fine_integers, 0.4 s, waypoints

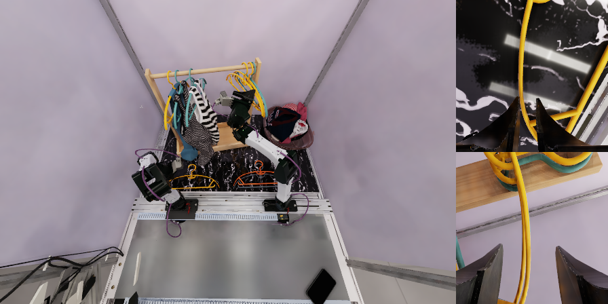R 445 -98 480, 93 -31 20, -25 -14 96, 44. L 172 385 46, 11 -46 -88, -93 -36 7, 16. Camera -180 12 952, 52 1 -86, 1 -100 -1
44507,-9833,48031,12832,7387,12103,4400,17196,38526,4572,22979,-15406,5099,1588

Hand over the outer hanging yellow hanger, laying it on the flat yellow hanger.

45240,-9772,48106,12707,7671,12097,4384,18144,39290,6178,23327,-15892,5463,1596
